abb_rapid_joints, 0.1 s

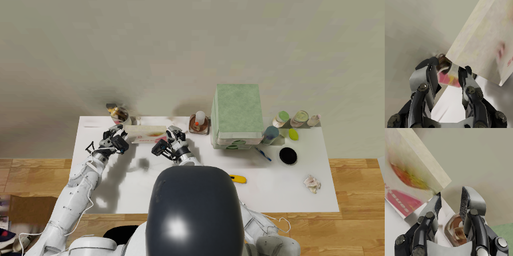R joints -67 -79 39 -98 -117 7 31, 493 73 137, 89 44 -14, 41 -61 68, 30. L joints 93 -42 -82 -104 96 -8 6, 494 284 139, 88 -43 -19, -42 -53 -74, 29. Camera 76 -2 1171, 38 -2 -92, 0 -100 2
T_ROB_R: MoveAbsJ [-67.1,-78.8,39.0,-98.3,-117.5,6.7,31.1], vmax, fine, tool0;
T_ROB_R: g_MoveTo 29.7;
T_ROB_L: MoveAbsJ [93.1,-42.3,-82.1,-104.1,95.8,-8.4,6.1], vmax, fine, tool0;
T_ROB_L: g_MoveTo 29.2;

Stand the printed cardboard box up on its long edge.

T_ROB_R: MoveAbsJ [-68.4,-76.7,39.5,-100.5,-117.0,6.6,30.8], vmax, fine, tool0;
T_ROB_R: g_MoveTo 39.7;
T_ROB_L: MoveAbsJ [93.7,-40.0,-84.0,-104.4,93.8,-10.8,5.9], vmax, fine, tool0;
T_ROB_L: g_MoveTo 43.7;
